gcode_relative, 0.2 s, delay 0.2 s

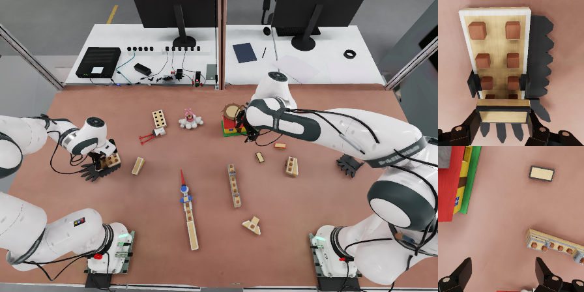R 464 -101 237, -8 25 -96, -88 -47 -4, 83. L 372 705 51, -24 44 -87, -88 -48 1, 63. Camera 1 -1 1046, 44 1 -90, 1 -100 -1

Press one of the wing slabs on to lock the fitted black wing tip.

T1 G91 G1 X0.0 Y0.0 Z0.0 A0.0 B0.0 C0.0 S83.7
T2 G91 G1 X0.1 Y-0.1 Z-0.3 A0.0 B0.0 C0.0 S23.6
